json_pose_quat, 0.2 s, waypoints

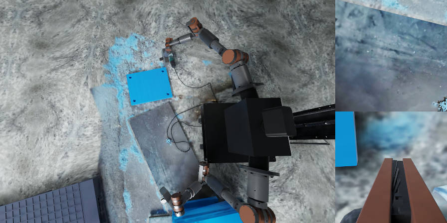R 457 -795 122, 16 -20 -97, 18 -96 23, 0. L 467 440 360, 29 -1 -96, 58 -80 19, 72. Camera 444 62 1497, -1 -21 -98, -100 3 0
{"right": {"position": [0.457, -0.795, 0.122], "rotation": [0.110, 0.987, 0.100, 0.070], "gripper": 0.000}, "left": {"position": [0.467, 0.440, 0.360], "rotation": [0.054, 0.937, 0.315, 0.139], "gripper": 0.072}}

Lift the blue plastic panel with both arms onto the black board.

{"right": {"position": [0.457, -0.793, 0.108], "rotation": [0.110, 0.987, 0.100, 0.069]}, "left": {"rotation": [0.055, 0.937, 0.315, 0.140], "gripper": 0.071}}
